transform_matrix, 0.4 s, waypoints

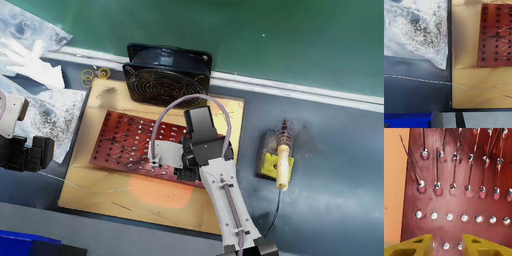R 338 -26 107, 8 38 -92, 99 8 12, 18. L 276 276 307, 44 0 -90, -1 -100 -1, 94. Camera 95 -97 1102, 32 6 -95, 17 -99 0
right matrix: -0.114 0.990 0.080 0.338 0.921 0.075 0.381 -0.026 0.372 0.117 -0.921 0.107; gripper: 0.018
left matrix: 0.896 -0.005 0.444 0.276 -0.008 -1.000 0.005 0.276 0.444 -0.008 -0.896 0.307; gripper: 0.094

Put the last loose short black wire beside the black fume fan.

right matrix: 0.157 0.984 0.086 0.232 0.914 -0.177 0.364 0.093 0.373 0.021 -0.927 0.076
left matrix: 0.895 -0.005 0.445 0.276 -0.008 -1.000 0.004 0.276 0.445 -0.007 -0.895 0.307
